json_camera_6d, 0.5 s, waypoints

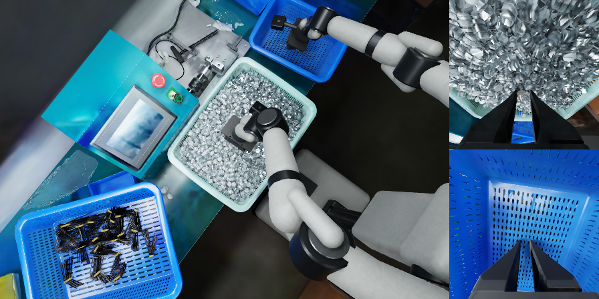R 241 -383 1026, -19 4 98, 35 -93 11, 17. L 39 -24 871, -11 25 96, 82 58 -6, 24. Camera 1003, 0 -11 -99
{"right": {"position": [0.241, -0.383, 1.026], "rotation": [-0.916, -0.368, -0.162, 0.354, -0.929, 0.106], "gripper": 0.017}, "left": {"position": [0.039, -0.024, 0.871], "rotation": [0.569, -0.778, 0.267, 0.816, 0.575, -0.062], "gripper": 0.024}}

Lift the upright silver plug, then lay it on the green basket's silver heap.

{"right": {"position": [0.243, -0.385, 1.000], "rotation": [-0.916, -0.368, -0.160, 0.355, -0.929, 0.106], "gripper": 0.018}, "left": {"position": [0.040, -0.020, 0.856], "rotation": [0.571, -0.776, 0.266, 0.814, 0.578, -0.062], "gripper": 0.036}}
